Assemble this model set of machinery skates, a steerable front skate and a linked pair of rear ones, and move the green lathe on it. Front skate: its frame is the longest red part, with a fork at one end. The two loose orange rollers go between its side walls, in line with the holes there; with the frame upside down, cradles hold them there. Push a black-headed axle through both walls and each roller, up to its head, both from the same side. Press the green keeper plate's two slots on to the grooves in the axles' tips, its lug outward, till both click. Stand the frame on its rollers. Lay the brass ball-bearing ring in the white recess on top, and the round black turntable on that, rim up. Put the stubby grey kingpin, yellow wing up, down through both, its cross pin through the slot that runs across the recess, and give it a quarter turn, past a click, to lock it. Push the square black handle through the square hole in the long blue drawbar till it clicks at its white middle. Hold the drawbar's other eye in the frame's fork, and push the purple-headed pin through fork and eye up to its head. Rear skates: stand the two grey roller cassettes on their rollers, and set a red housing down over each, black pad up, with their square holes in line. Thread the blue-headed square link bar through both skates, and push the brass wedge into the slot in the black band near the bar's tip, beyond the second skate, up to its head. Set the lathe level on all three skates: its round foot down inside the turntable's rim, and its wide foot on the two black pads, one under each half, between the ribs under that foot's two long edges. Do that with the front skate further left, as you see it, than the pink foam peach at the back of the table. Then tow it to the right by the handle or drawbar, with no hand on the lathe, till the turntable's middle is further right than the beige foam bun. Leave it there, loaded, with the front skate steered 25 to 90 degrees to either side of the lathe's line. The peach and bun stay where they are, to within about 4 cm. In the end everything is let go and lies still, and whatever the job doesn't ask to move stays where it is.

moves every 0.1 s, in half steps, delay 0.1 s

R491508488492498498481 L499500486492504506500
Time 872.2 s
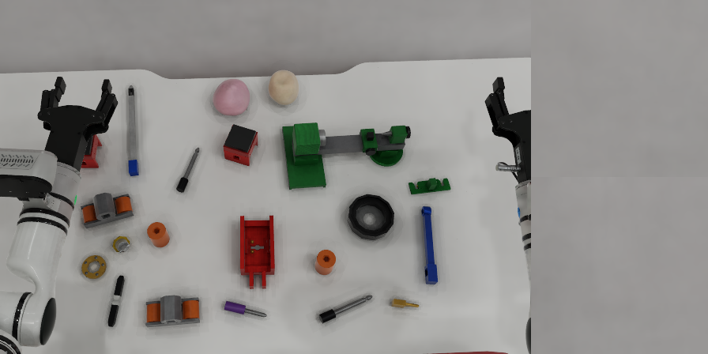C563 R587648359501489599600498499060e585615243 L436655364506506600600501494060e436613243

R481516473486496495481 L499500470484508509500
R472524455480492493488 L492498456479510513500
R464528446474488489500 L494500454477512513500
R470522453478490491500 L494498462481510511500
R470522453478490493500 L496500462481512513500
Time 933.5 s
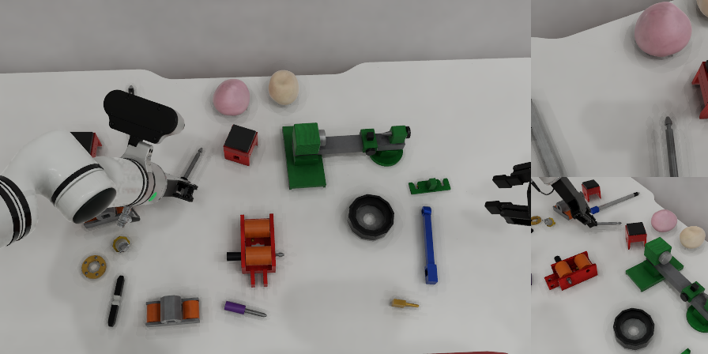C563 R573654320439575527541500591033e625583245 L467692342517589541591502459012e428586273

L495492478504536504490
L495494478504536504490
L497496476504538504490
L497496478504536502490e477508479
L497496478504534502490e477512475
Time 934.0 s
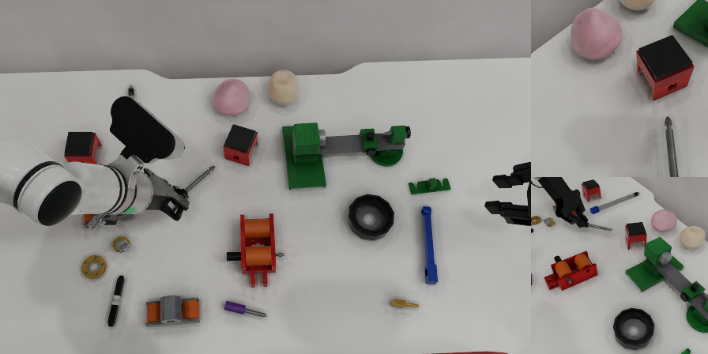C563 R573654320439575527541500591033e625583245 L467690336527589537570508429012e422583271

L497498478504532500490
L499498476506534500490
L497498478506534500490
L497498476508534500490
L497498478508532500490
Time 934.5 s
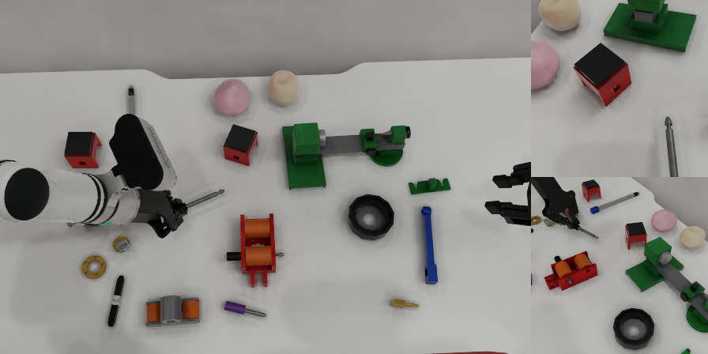C563 R573654320439575527541500591033e625583245 L468689330537588531542514410012e417586265

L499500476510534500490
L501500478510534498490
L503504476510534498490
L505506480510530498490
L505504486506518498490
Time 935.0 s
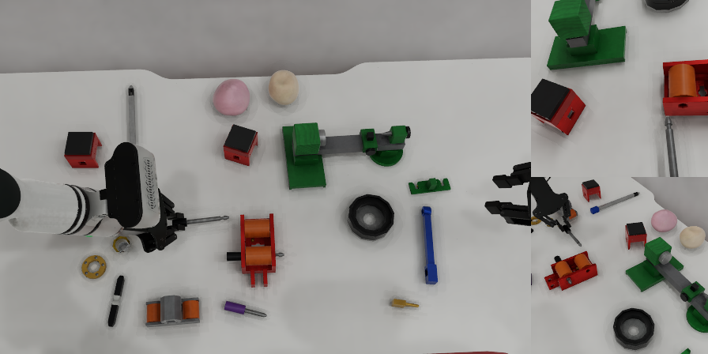C563 R573654320439575527541500591033e625583245 L468689324546585526510524403012e415590260

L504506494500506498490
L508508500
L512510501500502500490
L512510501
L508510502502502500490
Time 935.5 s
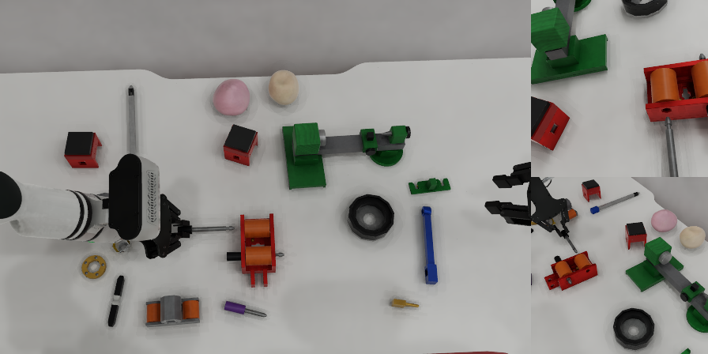C563 R573654320439575527541500591033e625583245 L470691322548584524504525403012e417592260

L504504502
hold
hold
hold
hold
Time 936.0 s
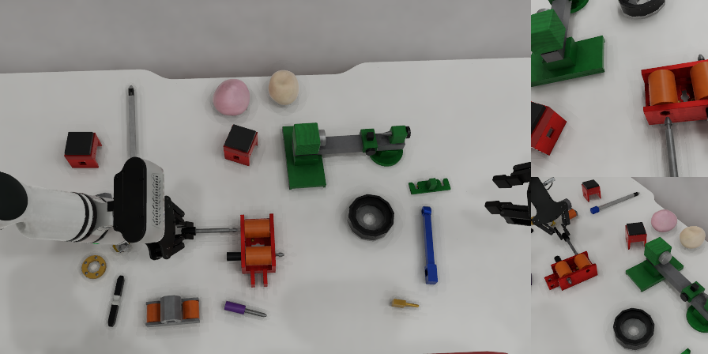C563 R573654320439575527541500591033e625583245 L471692322548584524503526403013e418593260

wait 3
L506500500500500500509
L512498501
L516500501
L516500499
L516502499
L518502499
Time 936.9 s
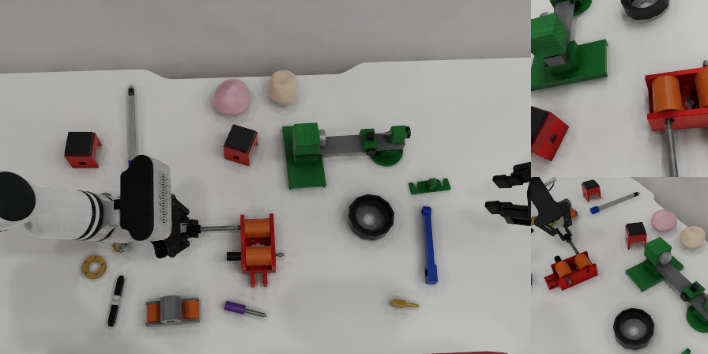C563 R573654320439575527541500591033e625583245 L474692323548584524504526403013e418593260

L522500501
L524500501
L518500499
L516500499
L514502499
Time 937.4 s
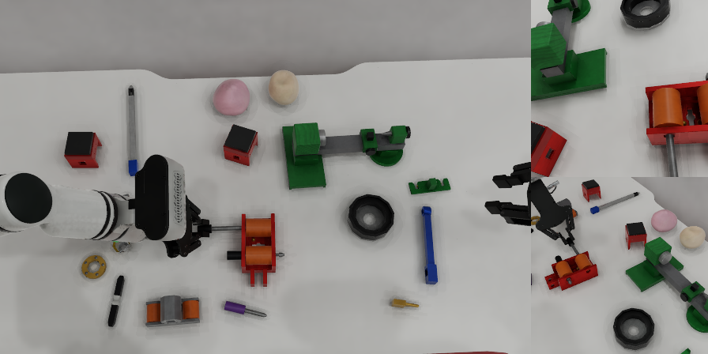C563 R573654320439575527541500591033e625583245 L478692323548584524504526403013e420593262

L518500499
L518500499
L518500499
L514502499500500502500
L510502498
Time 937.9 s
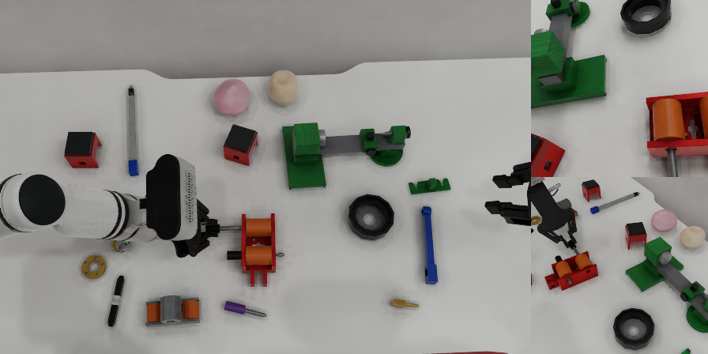C563 R573654320439575527541500591033e625583245 L481692323548584524504525403013e421593263

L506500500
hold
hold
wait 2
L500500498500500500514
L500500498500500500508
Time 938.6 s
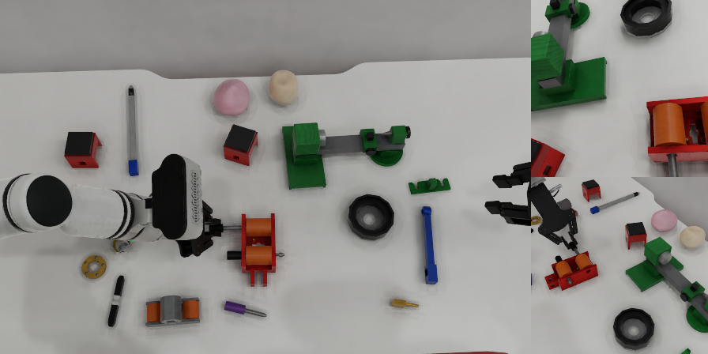C563 R573654320439575527541500591033e625583245 L482692323548584525504526403015e421593263

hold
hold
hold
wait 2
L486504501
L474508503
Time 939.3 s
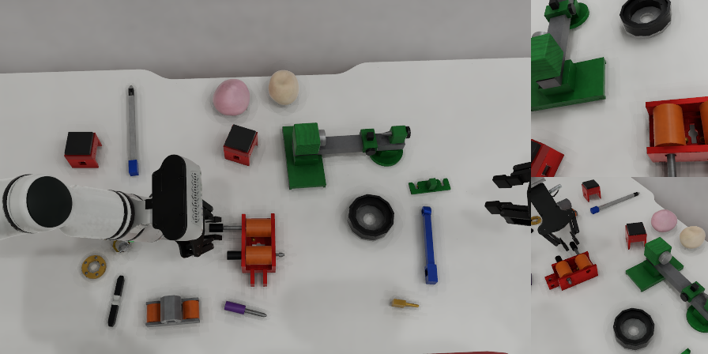C563 R573654320439575527541500591033e625583245 L482692323548584524503526404021e421593263

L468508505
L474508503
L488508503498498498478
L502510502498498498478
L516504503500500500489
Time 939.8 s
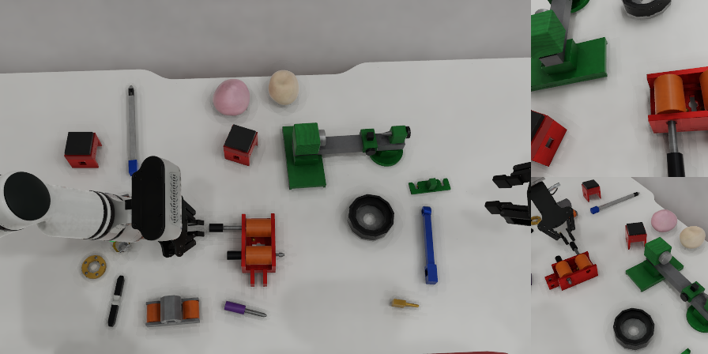C563 R573654320439575527541500591033e625583245 L475695324547585524504526403000e422594262

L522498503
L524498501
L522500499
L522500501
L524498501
